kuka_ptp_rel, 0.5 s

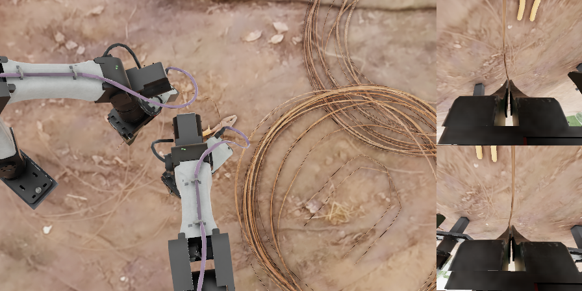R joints 48 111 76 -49 -7 52, 201 -16 360, -2 15 -99, -8 -99 -15, 0. L joints -29 99 62 -49 8 -23, 223 140 362, -1 -16 -99, -11 -98 16, 1. Camera 68 -258 1570, 22 19 -96, 65 -76 0

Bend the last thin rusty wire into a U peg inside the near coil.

R: PTP_REL {A1 -0.27, A2 0.01, A3 -0.09, A4 0.17, A5 -0.27, A6 0.03}
R: GRIP(0.0)
L: PTP_REL {A1 0.00, A2 0.17, A3 0.18, A4 -0.04, A5 -0.09, A6 -0.02}
L: GRIP(0.0)
